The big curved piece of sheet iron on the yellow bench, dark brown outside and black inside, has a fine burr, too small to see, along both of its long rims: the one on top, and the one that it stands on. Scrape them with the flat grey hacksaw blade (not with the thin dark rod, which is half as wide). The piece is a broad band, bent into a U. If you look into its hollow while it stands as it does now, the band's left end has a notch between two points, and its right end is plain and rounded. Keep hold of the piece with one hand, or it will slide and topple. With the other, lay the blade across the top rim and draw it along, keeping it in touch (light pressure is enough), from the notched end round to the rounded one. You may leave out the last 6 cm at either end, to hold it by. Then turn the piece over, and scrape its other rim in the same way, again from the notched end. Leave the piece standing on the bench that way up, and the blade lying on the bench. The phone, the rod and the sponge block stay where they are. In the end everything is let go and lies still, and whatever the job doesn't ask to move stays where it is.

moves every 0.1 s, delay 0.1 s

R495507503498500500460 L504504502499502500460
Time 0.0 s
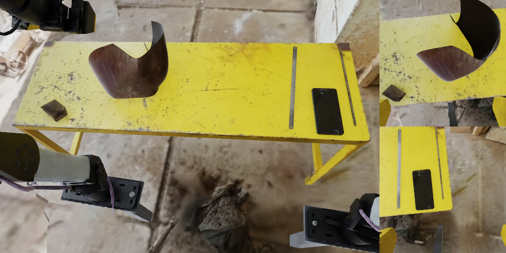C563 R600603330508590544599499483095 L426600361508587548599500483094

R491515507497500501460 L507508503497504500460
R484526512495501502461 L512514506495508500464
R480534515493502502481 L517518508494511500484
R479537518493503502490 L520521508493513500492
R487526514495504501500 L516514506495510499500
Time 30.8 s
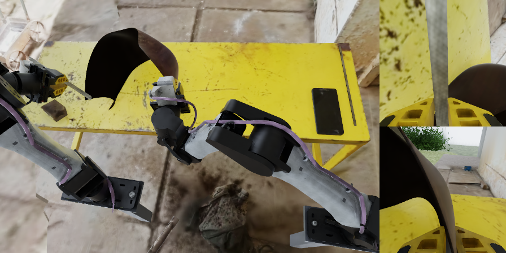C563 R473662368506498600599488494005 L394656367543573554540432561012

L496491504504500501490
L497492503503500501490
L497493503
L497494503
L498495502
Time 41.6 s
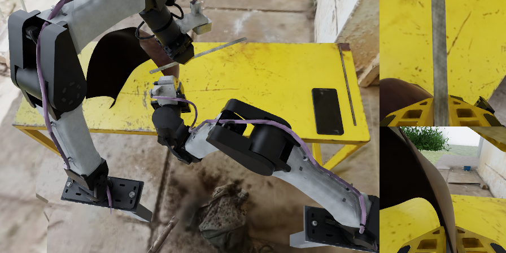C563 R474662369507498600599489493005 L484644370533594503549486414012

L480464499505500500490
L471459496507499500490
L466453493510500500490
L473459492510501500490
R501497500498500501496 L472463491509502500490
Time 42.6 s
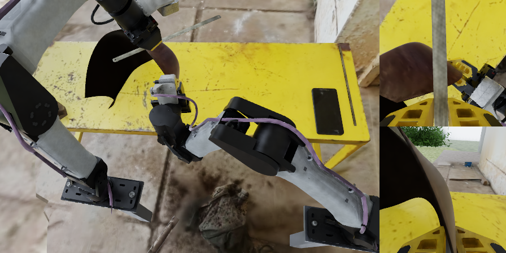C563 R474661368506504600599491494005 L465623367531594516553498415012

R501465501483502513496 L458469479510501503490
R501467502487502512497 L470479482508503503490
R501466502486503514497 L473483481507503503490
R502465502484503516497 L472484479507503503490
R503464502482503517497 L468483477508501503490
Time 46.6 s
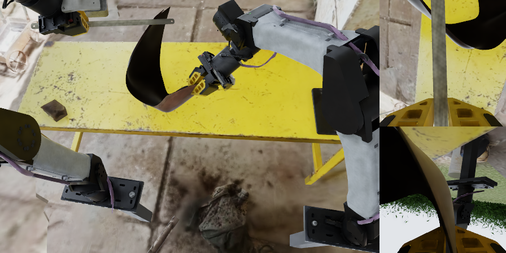C563 R486645344423555468549519415005 L433603365522590538508537407012

R502493493477498524497 L501498539508509507490
R503496493477499523497 L504499539508509507490
R503500494480499520497 L509501538508509508490
R504503496483499517497 L513502537507509508490
R504507498488499513497 L520503535506510509490
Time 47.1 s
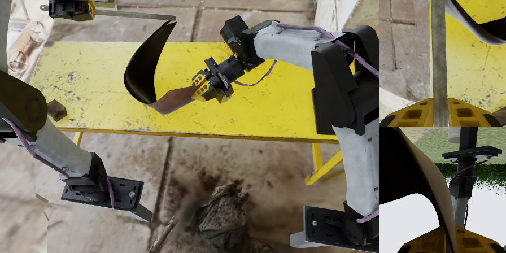C563 R486646342413525458545507411005 L434607379518591538496539408012

R505512499490500510497 L524504533505510509490
R506514499492500506497 L531505529503510509490
R506516499493500504497 L535506525502510509490
R506515500494500501497 L525503518502507507490
R508513500494501500497 L526505513501506507490
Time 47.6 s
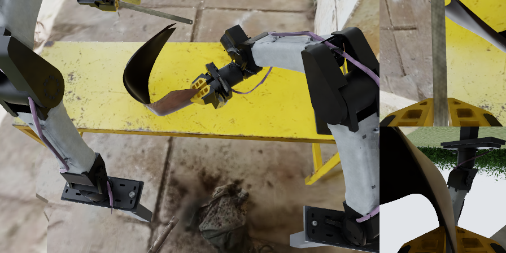C563 R486649342411514456545508411005 L445611390514592537481539410012

R509511501495501499497 L528506511499506507490
R509511501495502498497 L525504510500505505490
R511511503495502498497 L529508508498506505490
R513511505495503497497 L524509505497504505490
R514510506495503497497 L523506506498504504490
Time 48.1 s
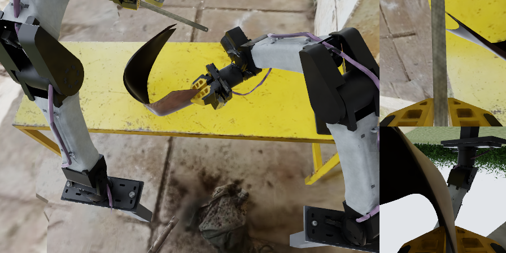C563 R486649342411512456545508411005 L457615395509594534469535412012

R514509507495504497497 L522507504498504503490
R516508509495504497497 L517507501498503503490
R517507510495505497497 L513505502498502503490
R517506510496505497497 L511504502499502502490
R517506510496505497497 L510503502
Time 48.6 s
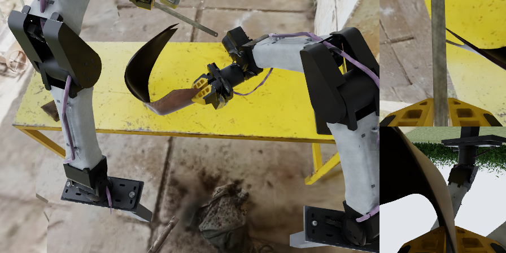C563 R486649343411510456544507411005 L465618397507595531463531413012

R516505510497504496497 L508505501498501501490
R516504510497504496497 L508505502
R516503510497505496497 L508506503499502501490
R515504509498504497497 L507506501
R514505508498504497497 L506503500
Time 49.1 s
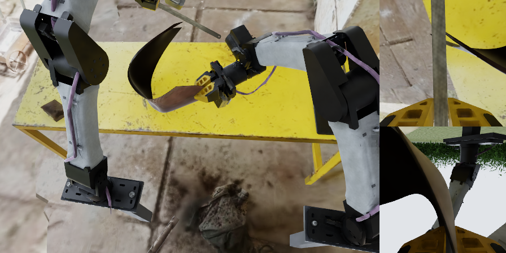C563 R488649344410510458543505410005 L467620398506595529462529412012

R513504508499504497497 L504501500
R513504507499504497497 L503499501
R513504507499503497497 L503499501
R513504507499503496497 L503499501
R512504507499503496497 L503500500
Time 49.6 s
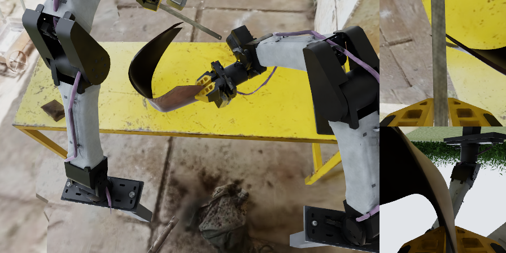C563 R488649345410509458542505410005 L468620398506596529461529413012

R510505506499503497497 L502501499
R507505503499502498497
R503505500
R500504498
R500504498
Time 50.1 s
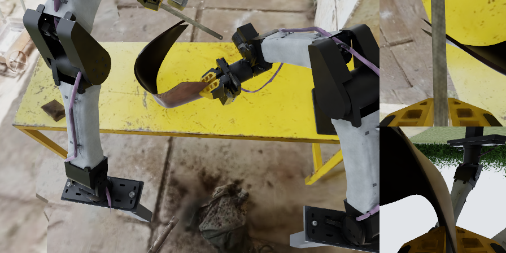C563 R491649347409511461540505408005 L468620398506595529460529413012

R500504498
R500504498
R500504498
R500504498
R500503498
R500503498
R500502498 L500498501
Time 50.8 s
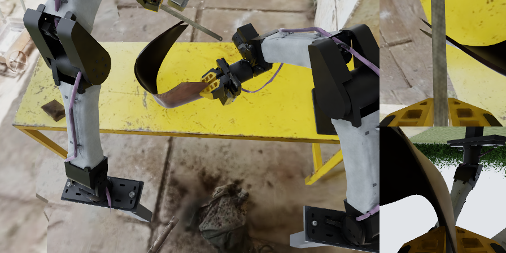C563 R491649347409511461540505408005 L468621398506596528460528413012

R500502498 L500498501
R499502498
R500502498
L500498501
L500498501
hold
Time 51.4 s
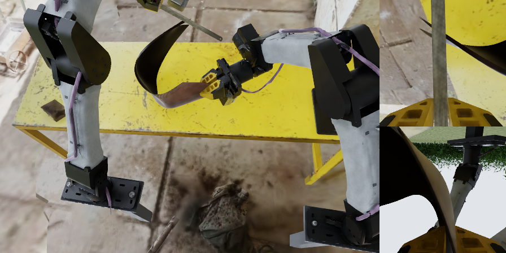C563 R492649347409510461540506408005 L468621398506596528460528413012

hold
L497505506499499501490
L494511511498499502490
L492520513496499504490
L491529510493500505490
L488522507495499504490
L487512505498499502490
